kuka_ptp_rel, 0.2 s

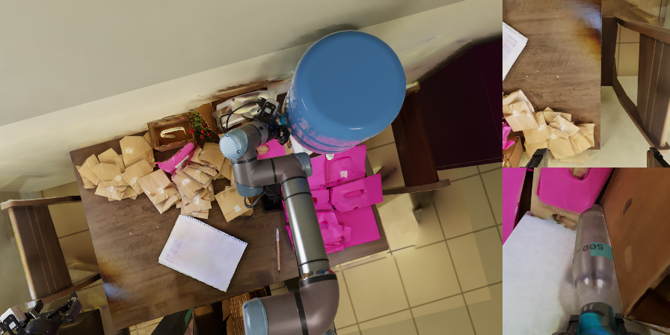R joints 88 -60 82 -130 -125 60, 738 -364 221, 24 -59 -77, 93 37 0, 33. L joints 72 -126 112 -101 -81 -15, 372 376 416, 47 2 -88, -1 100 2, 88. Camera 518 -209 1534, 7 -1 -100, -23 -97 -1

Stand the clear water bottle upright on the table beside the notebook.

R: PTP_REL {A1 0.38, A2 -1.40, A3 -0.24, A4 2.05, A5 -0.11, A6 0.45}
R: GRIP(0.0)
